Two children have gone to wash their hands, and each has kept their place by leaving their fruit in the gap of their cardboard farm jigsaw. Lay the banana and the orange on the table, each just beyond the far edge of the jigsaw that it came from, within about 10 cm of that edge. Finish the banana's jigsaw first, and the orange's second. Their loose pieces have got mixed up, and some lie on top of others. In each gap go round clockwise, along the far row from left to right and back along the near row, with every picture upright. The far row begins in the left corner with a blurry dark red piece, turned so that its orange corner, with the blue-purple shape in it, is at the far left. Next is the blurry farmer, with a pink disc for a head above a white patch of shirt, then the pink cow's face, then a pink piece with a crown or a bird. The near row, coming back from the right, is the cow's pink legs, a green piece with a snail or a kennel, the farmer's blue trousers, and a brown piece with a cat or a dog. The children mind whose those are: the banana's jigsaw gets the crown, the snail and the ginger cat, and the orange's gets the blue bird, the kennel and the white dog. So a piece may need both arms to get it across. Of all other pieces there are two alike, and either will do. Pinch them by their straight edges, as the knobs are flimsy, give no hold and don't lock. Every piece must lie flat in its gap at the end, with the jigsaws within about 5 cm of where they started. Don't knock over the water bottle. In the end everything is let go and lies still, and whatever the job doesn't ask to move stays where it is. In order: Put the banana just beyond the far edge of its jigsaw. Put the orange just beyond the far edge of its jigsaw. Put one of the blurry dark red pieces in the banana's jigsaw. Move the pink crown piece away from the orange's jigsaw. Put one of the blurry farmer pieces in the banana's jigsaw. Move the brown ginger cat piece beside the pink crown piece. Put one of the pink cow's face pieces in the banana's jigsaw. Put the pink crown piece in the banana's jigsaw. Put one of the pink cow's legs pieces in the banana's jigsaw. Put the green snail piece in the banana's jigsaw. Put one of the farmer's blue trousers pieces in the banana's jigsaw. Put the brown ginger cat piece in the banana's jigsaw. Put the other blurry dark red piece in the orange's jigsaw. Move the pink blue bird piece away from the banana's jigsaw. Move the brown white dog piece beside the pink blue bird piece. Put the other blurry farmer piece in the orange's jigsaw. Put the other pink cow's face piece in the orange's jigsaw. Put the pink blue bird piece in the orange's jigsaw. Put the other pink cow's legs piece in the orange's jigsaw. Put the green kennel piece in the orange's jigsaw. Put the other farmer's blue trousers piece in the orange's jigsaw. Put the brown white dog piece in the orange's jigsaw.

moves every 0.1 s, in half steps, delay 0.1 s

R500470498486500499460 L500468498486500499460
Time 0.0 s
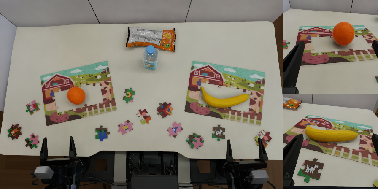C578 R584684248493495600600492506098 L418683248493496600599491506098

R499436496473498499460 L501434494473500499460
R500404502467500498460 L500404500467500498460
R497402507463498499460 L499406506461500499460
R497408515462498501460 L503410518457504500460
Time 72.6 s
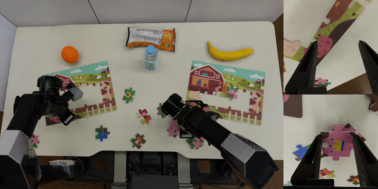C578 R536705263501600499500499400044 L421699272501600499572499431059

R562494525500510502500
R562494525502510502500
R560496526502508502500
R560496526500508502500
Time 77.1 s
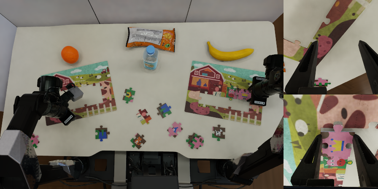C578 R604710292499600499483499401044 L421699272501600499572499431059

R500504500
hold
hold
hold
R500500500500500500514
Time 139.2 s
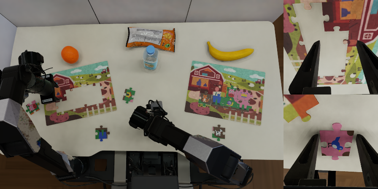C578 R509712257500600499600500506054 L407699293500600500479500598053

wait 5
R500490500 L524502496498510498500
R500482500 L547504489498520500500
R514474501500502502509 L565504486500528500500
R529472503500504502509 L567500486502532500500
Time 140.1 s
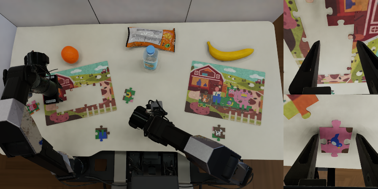C578 R510710256501600499600499506055 L412700292500600498487502599053

R545470502500504500506 L563500488502532500500
R556474504500506500500 L563502488502532500500
R560484503500508500500 L565502488502532500500
R562490505500508500500 L565502486502532500500
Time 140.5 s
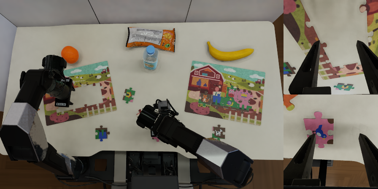C578 R516706256500600499600500505062 L422700289500600498505502600053

R558496506500506500500 L565502486502532500500
R556498504500508500500 L565502486502530500500
R554498504500508500500 L565502488502532500500
R554498504500506500500 L565502488502532498500
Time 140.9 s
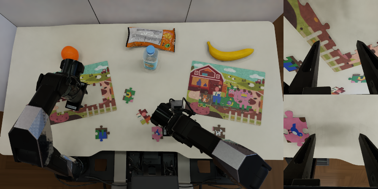C578 R527705256501600499600499502062 L434701287499600499525501597053

R554500504500506500500 L565504488502532498500
R554500504500508500500 L565504486502532500500
R554500504500508502500 L565506486500532500500
R553500502502508502500 L565506486500532500500
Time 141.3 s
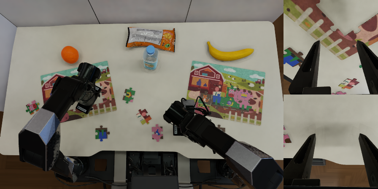C578 R537705257501600498600499499062 L447701283500600500548500588053

R553500502502508500500 L565506488500532500500
R553500502500506500500 L565504488500532500500
R552500505500508500500 L565506486500532500500
R553500502500508500500 L564508484500530500500
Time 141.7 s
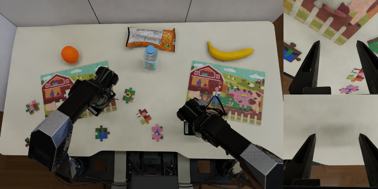C578 R547705257501600499600499496062 L459702281500600500565500576053

R551500503500508502500 L566506484500530500500
R553500502500508500500 L567506486500532500500
R553502502500508500500 L565508486498528500500
R553502500500508500500 L564508484498524500500
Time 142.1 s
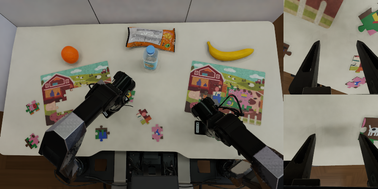C578 R556704257501600499600499493062 L471703279500600500579500562053

R551504501502508500500 L564508484500514500500
R549504503 L564510484
R543506502 L560512485
R535508502 L553514488
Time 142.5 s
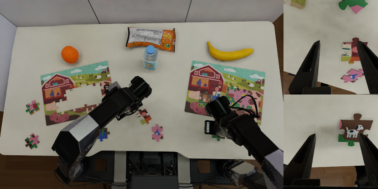C578 R565705257501600499600499491062 L483703276500600501583499555053

R524506500 L539512491
R518506499 L529512493
R514508501 L525512493
R514508501 L523512494
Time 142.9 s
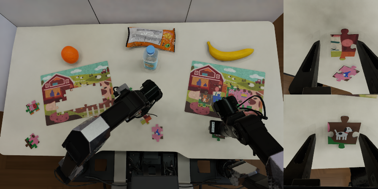C578 R569706257501600499600499491062 L489705274500600501584500555053

R510506500 L515508495
R508506501 L511510496
R508508501 L510512498
R508510501 L510514498
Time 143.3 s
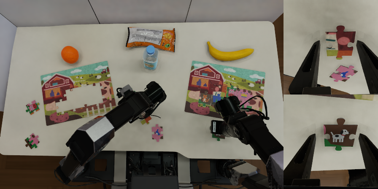C578 R571707257501600499600499490062 L492707274500600500584500555053

R506512499 L508516499
R504512499 L504518497
R504508499 L502512498
R504504499 L502504500
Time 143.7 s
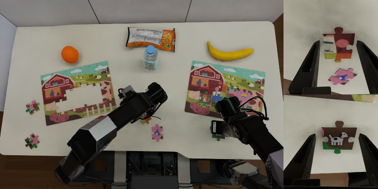C578 R571709257500600499600499490062 L493709274500600501584500555053

R504502501 L504500499
L504502499
hold
hold
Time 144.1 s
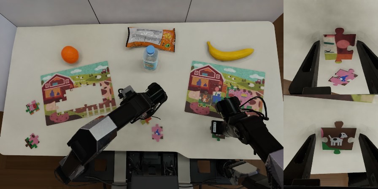C578 R572709257501600499600499490062 L493710274499600500584500555053

hold
hold
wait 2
R500506500 L500504500
R502512500500502500500 L500510500
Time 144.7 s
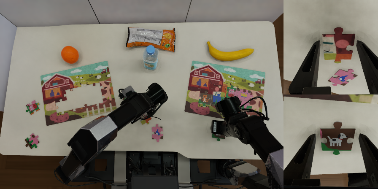C578 R572709257501600499599499490062 L493710273500600500584500555053

R502510498 L500510500
R502510498 L498510498
R500512500 L498512498
R500510500 L498510498
